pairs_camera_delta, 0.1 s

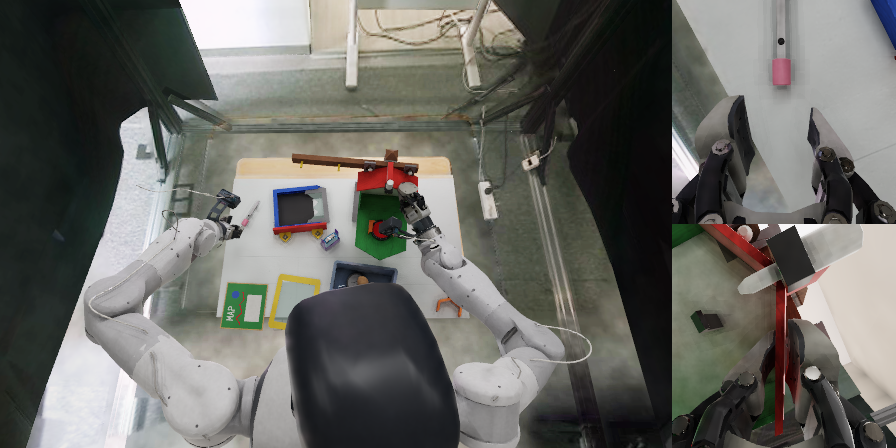R 191 -111 1125, -45 -89 9, 44 -31 -84, 6. L -330 7 1287, 24 -12 96, 90 40 -17, 43. Camera 1239, -1 -39 -92

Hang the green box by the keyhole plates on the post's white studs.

R: position x=+1 y=+1 z=+4 rotation rx=-0.2 ry=+0.1 rz=+0.2 grip=-6 | L: position x=+0 y=+0 z=+0 rotation rx=+0.0 ry=+0.0 rz=-0.1 grip=+1
